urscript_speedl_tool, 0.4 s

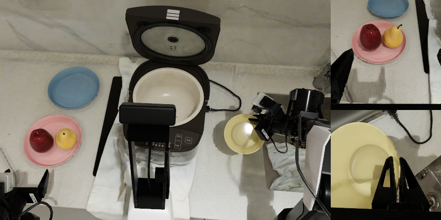R 266 767 422, -43 72 54, 68 -14 72, 6. L -373 764 256, 1 33 94, 100 -2 0, 101. Camera 978, 0 86 51, 100 0 0

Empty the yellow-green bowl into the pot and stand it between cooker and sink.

speedl(in_tool([-0.090, -0.021, 0.081, 0.23, -0.04, 0.30]), a=5) # right
rq_move(255) # right
speedl(in_tool([0.000, 0.000, 0.000, 0.00, 0.00, 0.00]), a=5) # left
rq_move(0) # left
